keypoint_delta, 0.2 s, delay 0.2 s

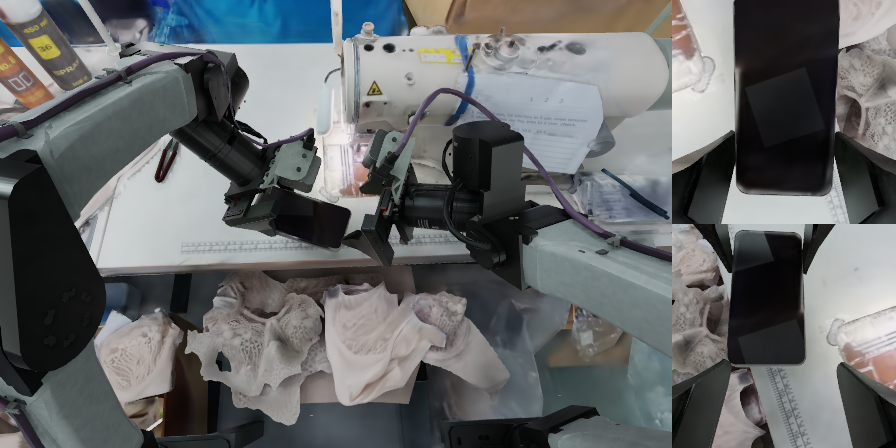R 40 471 245, -87 39 29, 31 -1 95, 87. L -78 494 265, 62 76 -19, -28 -1 -96, 77. Camera 575, 2 90 44, 100 -2 0

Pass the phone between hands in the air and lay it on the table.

R555509472528513589519521482 L457479488539499587480498512
